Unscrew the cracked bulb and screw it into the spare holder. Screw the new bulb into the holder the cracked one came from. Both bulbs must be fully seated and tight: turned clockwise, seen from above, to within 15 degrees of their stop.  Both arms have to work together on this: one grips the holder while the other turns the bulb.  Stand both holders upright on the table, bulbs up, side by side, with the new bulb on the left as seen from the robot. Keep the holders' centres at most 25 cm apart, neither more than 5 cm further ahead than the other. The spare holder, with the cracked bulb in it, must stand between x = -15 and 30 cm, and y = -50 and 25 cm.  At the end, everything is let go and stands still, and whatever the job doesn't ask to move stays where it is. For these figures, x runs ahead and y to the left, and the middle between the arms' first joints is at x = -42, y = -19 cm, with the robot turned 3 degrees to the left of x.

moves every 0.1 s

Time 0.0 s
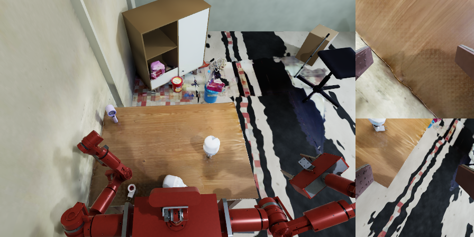C557 R614700324495582557578468553094e662684294 L393783368500596528575518436094e429761334

L509498505498501497470
L517497509496501493470
L534493519493503487485
L548490527490505483500
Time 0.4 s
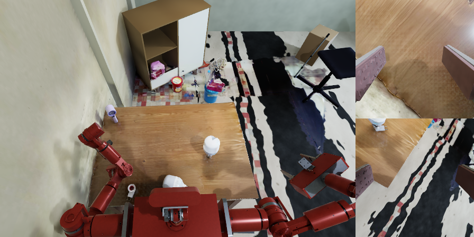C557 R614701324495582557578468553094e662684294 L403781375515597519573503432064e430754338

L553488530490506482500
L552488530490506482500e498468513
L550488529490505482500e492469513
L549488528490505482500
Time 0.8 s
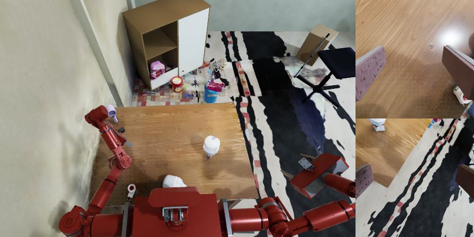C557 R614701324495582557578468553094e662684294 L426776389542591503563473427064e429739343

L546488527491505483500
L543490525492505484500
L532492520494503488500
L524494515495502491500
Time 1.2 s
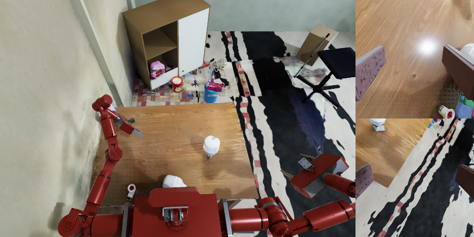C557 R614701324495582557578468553094e662684294 L443772399560579491550454427064e422728347

L514496510497500494500e486482505
L507498506498500497500e492486503
L502500502
L498501501
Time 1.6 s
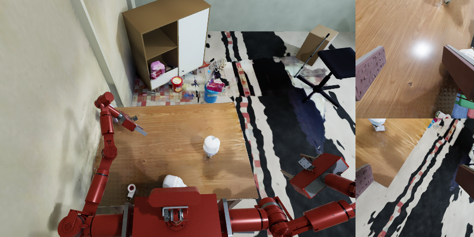C557 R614701324495582557578468553094e662684294 L447770401564576488547450427064e418723348

L498502501
L498502500
hold
hold
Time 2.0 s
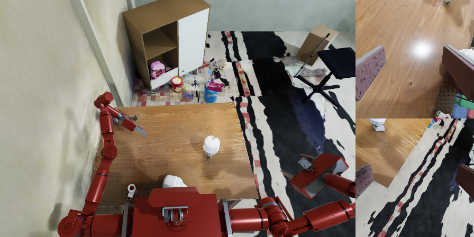C557 R614701324495582557578468553094e662684294 L446770401564576489547450427064e418723348

hold
L499502500
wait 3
L501504499499500500500e499501500
L505514495497502500500e498504500
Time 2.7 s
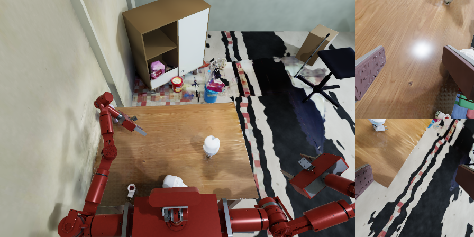C557 R614701324495582557578468553094e662684294 L447772401564576487547449428064e417724348

L512527488494504500500e497508500
L519537482492507500500e496511500
L525541477492509500500e494513500
L531541474495511499500e495517499
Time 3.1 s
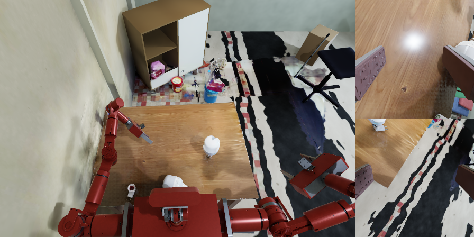C557 R614701324495582557578468553094e662684294 L456787393562574473538442428064e415729348

L537538473498513498500e494518499
L541532475501514496500e490518499
L545522479505513494500e490519499
L545511487509511492500e489522498
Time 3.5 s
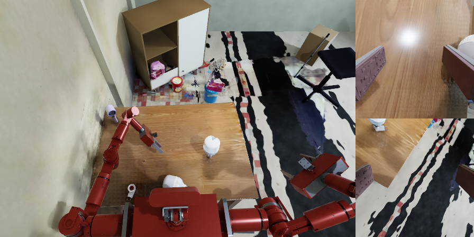C557 R614701324495582557578468553094e662684294 L474799384560572464520444420064e418735347

L546501492511509490500e481526498
L541492497512506489500e465529501
L539485504514505489500e445530506
L529486503510503492500e423525515
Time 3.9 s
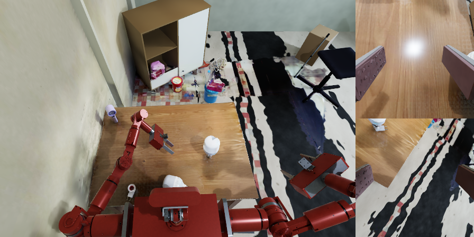C557 R614701324495582557578468553094e662684294 L490795384567568471505457410064e433740341

L515491503506500495500e410523520
L506497501502500498500e403523524
Le399522526
Le398522527
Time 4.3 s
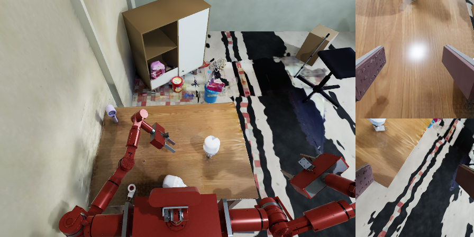C557 R614701324495582557578468553094e662684294 L492794385569567473504460409064e435740340

Le398522527
Le398522527
L500501499499500500500e499500500
L499503495497500501500e497498502
L499505490494500503500e495496503
L500506485491501504500e492493506
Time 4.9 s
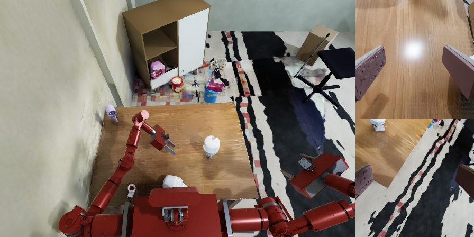C557 R614701324495582557578468553094e662684294 L493796381567567468504453412064e434739341

L502503482491503504500e488491508
L503499481493504504500e488490507
L505495481495506503500e489490507
L507489484498507503500e484489508
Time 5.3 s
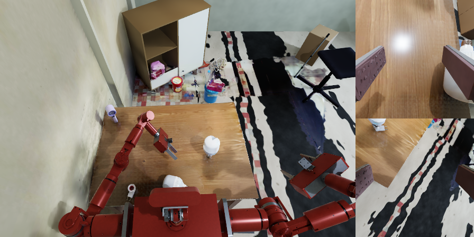C557 R614701324495582557578468553094e662684294 L495795373561567457501445416064e429735344

L508482490502506501500e486490507
L511476495505506500500e485492507
L513471500508505499500e477494509
L514467508512503496500e480495508
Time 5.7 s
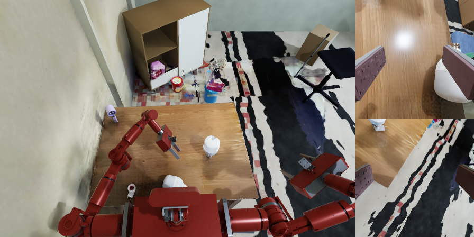C557 R614701324495582557578468553094e662684294 L500784371557570458494452412064e424731346

L512467511512502495500e485496506
L509469513510501496500e492495503
L507475510508499497500e495495502
L504485506505499498500e494499502
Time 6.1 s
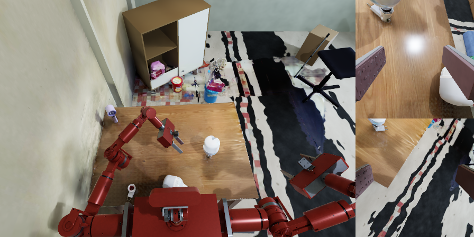C557 R614701324495582557578468553094e662684294 L503773376560573467491465407064e419729348

L502494502e499499500
hold
hold
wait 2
R494507507498501501500 L503504500501500497500
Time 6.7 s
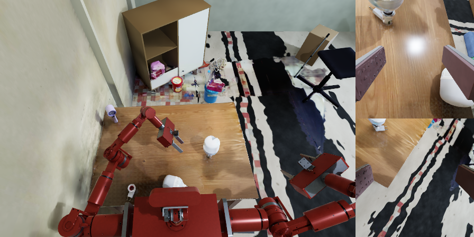C557 R614701324495582557578468553094e662684294 L504772376561572468491466406064e419729348

R487514513495503502500 L506508498502499494500
R476526525491506504500 L515519495505497487500
R467535535488508505500 L522527493508496481500
R464540538486508504500 L526535490510494477500
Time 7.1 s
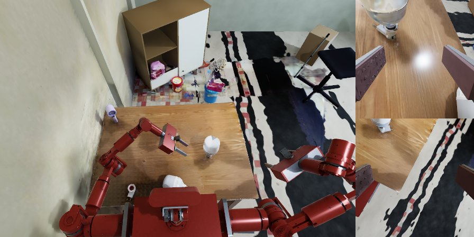C557 R601712336494589545585481549094e658684304 L512780374578559479489479403064e407749344

R464541539486508504500e483495534 L530538490511493474500
R464541539486509503500e480496536 L526534490510493477500e484561465
R464540538487510503500 L521529492509493482500e493546467
R462541538487510503500 L515520494506495488500
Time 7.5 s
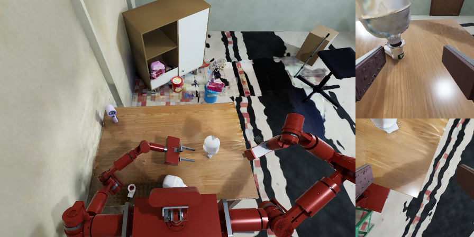C557 R585730352495596527592494538094e648683320 L523793371594535494495498400064e401773331

R463541538486509502500 L509514495503497493500
R463541538486509501500 L504505499502499497500
R463541538486510501500 L501502499
R463540537487510501500
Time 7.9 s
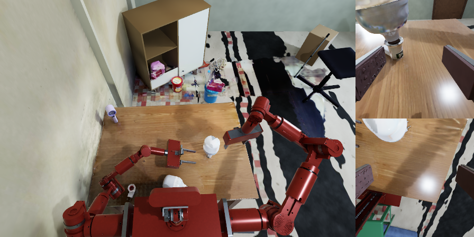C557 R569747368496600508597502524094e631689339 L524796371595531497496501400064e402777328

R464540536487509500500
R465538534487509500500
R466536533488509499500
R474528526491506499500
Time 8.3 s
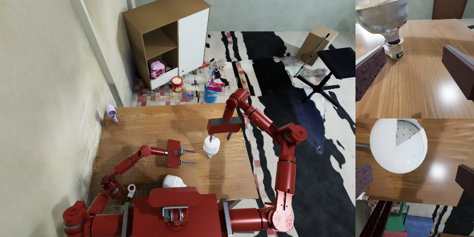C557 R554762383497600491599504511094e610697351 L524796371595531497496501400064e402777328

R479523520492505499500
R487515512495504499500
R491509506497502500500
R496503503
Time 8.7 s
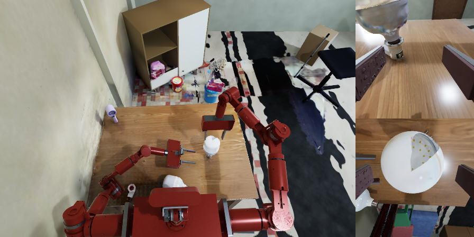C557 R549767388497599484600504505094e599701354 L524796371595531497496501400064e402777328

hold
hold
hold
R498504497500498500500
R496508495501496499500
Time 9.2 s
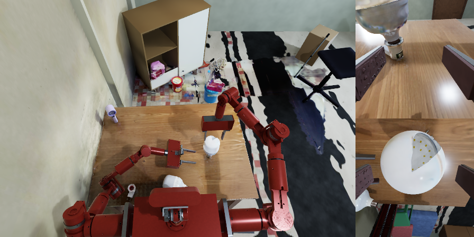C557 R549768387497599484600504507094e599702355 L524796371595531497496501400064e402777328

R497514496
R499519497
R499516497
R500510498
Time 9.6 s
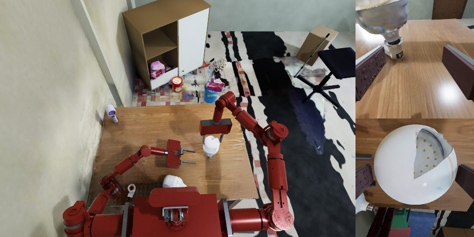C557 R548774385498599485600503509094e600705355 L524796371595531497496501400064e402777328

R500505499
R500503500
R500501500500500500476
R501501500500500500476
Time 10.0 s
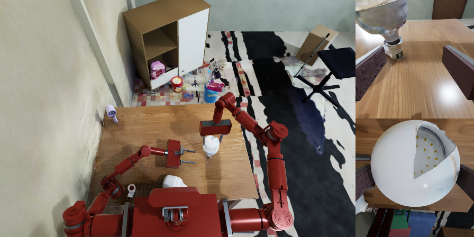C557 R548775385498599485600503509092e600705355 L524796371595531497496501400064e402777328

R501500500500500500480
R500500500500500500480
R500500501500500500480
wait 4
R494495494
R488488489
R480486481
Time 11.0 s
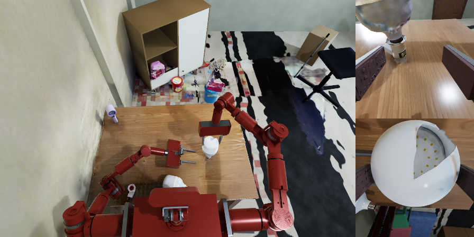C557 R545773382498599485600503508092e600704355 L524796371595531497496501400064e402777328

R472486475
R478490480
R488494489
R495497495
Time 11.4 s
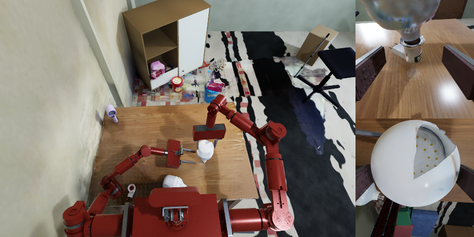C557 R537769375498599485600503509092e596702355 L524796371595531497496501400064e402777328

R499499498
hold
hold
hold
L510502500
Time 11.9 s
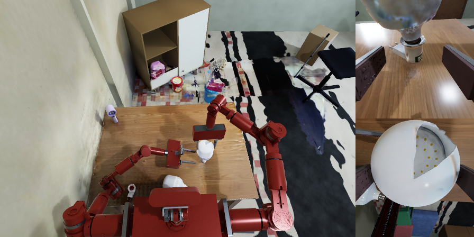C557 R537769375498599485600503508092e596702355 L525796371595531497496501400064e403777328

L519506500500501499500
L529508498
L536510497
L528507497
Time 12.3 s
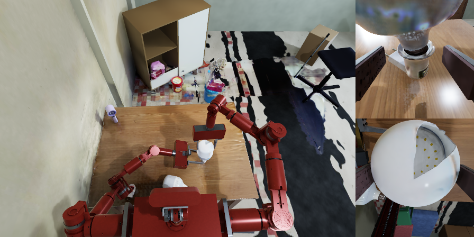C557 R537769375498599485600503508092e596702355 L535799371595531496496501400064e413775328

L517504497
L509502499e506493504
L505500499e500493506
L503499500500500500460
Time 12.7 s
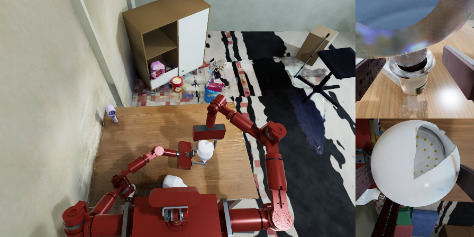C557 R537769375498599485600503508092e596702355 L541800370595530496495501400064e417773329

L500500500500500500460
L500500500500500500472
L500500500500500500479
L500500500500500500478
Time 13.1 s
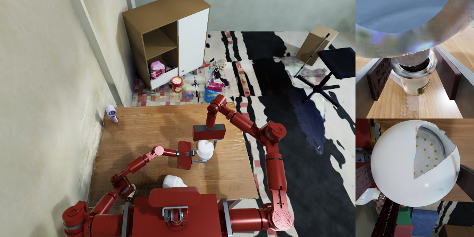C557 R537769374498599484600503508092e596702355 L541800370595530496496501400043e417773329

L500500500500500500479
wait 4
R500500500501489502490
R500500500501477504490
R500500500501464506490
R499500500501455507490
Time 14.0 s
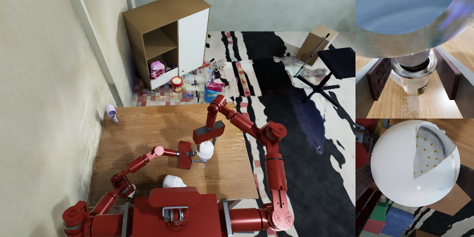C557 R537769374498599485586509550092e597703355 L541800371595530496496501400043e417773329

R499500500502452508490
R499500500502452508490
R499499501501452508490
R499498501501452508490
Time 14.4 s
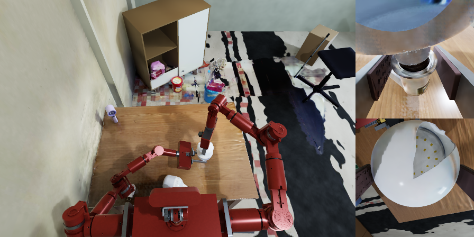C557 R538769375498599485527515595092e597704355 L541800370595530496495501400043e417773329

R500497500502452508490
R500497500502453508490
R499496500501457507490
R500496500501461506490
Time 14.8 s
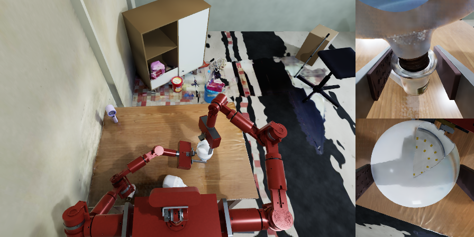C557 R537767375497599485458513590092e597704355 L541800370595530496495501400043e417773329

R500495501501471505490
R500494501501479503490
R500491501500489502490
R500487502
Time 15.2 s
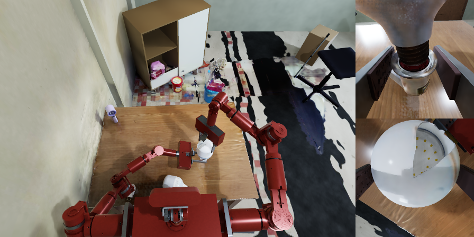C557 R537764375497599484436510576092e596703355 L541800370595530496496501400043e417773329

R500487502
R500488502
R500494501
hold
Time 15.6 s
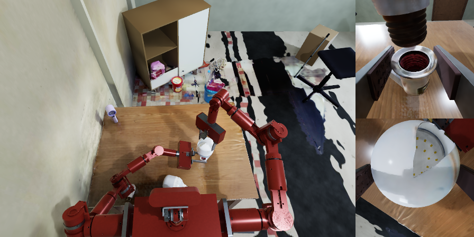C557 R538760376497599484436510576092e595701355 L541800370595530496496501400043e417773329

hold
hold
R495495501502496500490 L494499504500498500490
R491490503503491500490 L488498507501495500490
R478495505506478501490 L470500519502487499490
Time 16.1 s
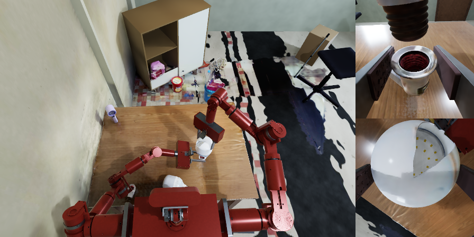C557 R534758377498599487427507568092e591699354 L537799373596529503502502400043e411775328

R466502506509467501490 L454503528502481498490
R467504504509470500490 L456503524502483499490
R472503503507474499490 L460505520502485500490e460509488
R481502503505482499490 L464503515502486499490
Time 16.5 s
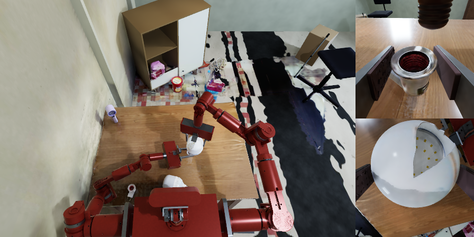C557 R521759378500600498405501532092e581698353 L519800382592528527527503404043e393781322

R489501502503490500490 L465504513501487500490
R495501501501495500490 L462503511500485500490
L458504510500484500490
L453505506500482500490
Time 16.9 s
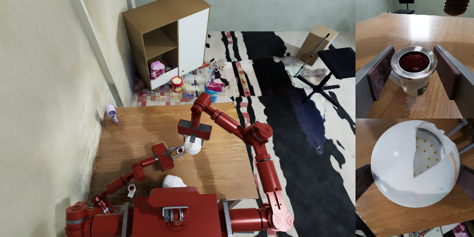C557 R519760378500600500404500526092e578698353 L502801386584527547548503413043e390792303

L448504502499480501490
L445504496497478502490
L444503493497477502490
L454507490497481502490
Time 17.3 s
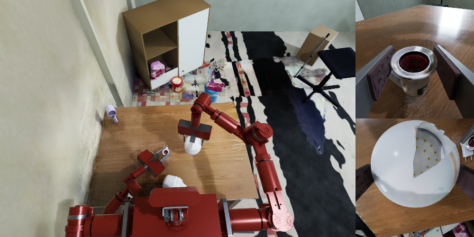C557 R519760378500600500404500526092e578698353 L479802384564531570573502432043e396801276

L461508491497484502490
L478510494498491501490
L492512497499497501490
L498508499
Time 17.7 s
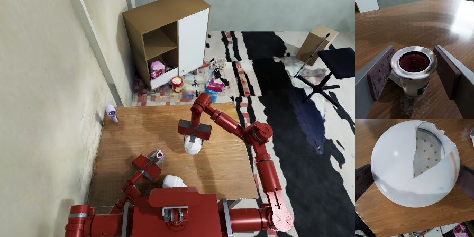C557 R519760378500600500404500526092e578698353 L471806382555533576581502441043e401802265

L499504500
L500502500
hold
hold
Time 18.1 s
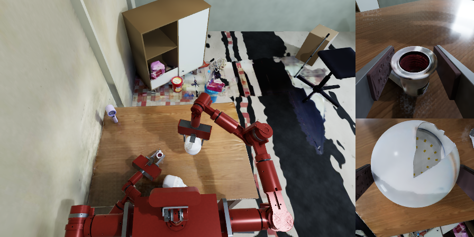C557 R519760378500600500403500526092e578698353 L471806382555533576581502441043e401802264

hold
L500500500500500500522
L500500500500500500522
L500500500500500500516
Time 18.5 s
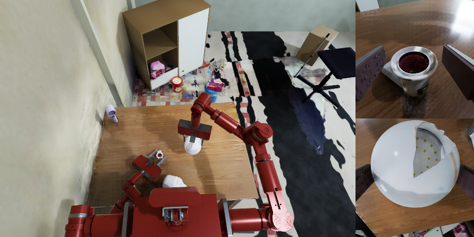C557 R519760378500600500403500526092e578698353 L471806382555533576581502441064e401802264

hold
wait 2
L495494494
L490487487
L488483485496504505500
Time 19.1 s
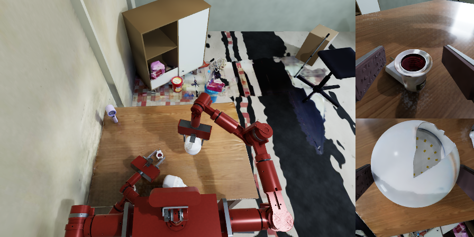C557 R519760378500600500404500526092e578698353 L470803379555533577581502441064e400801262

L488481485493508509500
L491481490492512512500
L494485493490514514500
L494484495489516515500
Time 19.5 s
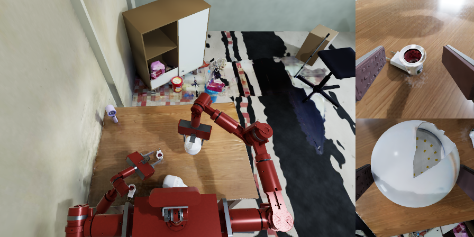C557 R519760378500600500404500526092e578698353 L465796373560556558567505426064e389798288

L494485495489518515500
L493485494489520515500e500467572
L493486492489521514500e505464563
L493486489489525512500
